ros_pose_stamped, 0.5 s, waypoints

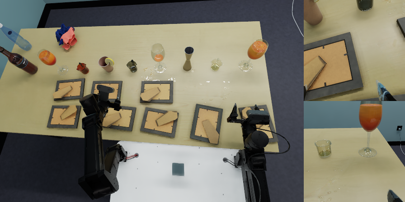R 245 -308 132, 100 -3 -9, -4 -99 -9, 88. L 296 362 119, 73 -4 -68, -22 -96 -18, 78. Camera -14 11 943, 33 14 -93, 5 -99 -13
right_pose: {position: {x: 0.2451, y: -0.3076, z: 0.1316}, orientation: {x: -0.738, y: 0.046, z: -0.673, w: 0.021}}
right_gripper: {position: 0.0878}
left_pose: {position: {x: 0.2962, y: 0.3622, z: 0.1194}, orientation: {x: -0.906, y: 0.137, z: -0.398, w: 0.040}}
left_gripper: {position: 0.0776}

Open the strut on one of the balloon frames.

left_pose: {position: {x: 0.3322, y: 0.4207, z: 0.1082}, orientation: {x: -0.935, y: 0.318, z: -0.155, w: 0.029}}
left_gripper: {position: 0.0765}
